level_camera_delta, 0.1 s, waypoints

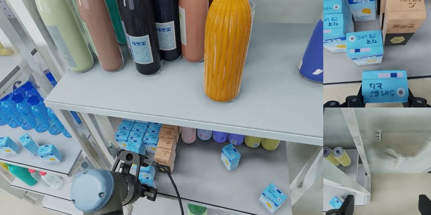R 424 339 203, 14 88 46, 96 -2 -26, 88. L -142 679 273, 14 92 38, 94 0 -35, 50. Camera 757, -9 75 66, 99 12 0

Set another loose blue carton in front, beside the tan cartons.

L478509498500489500460
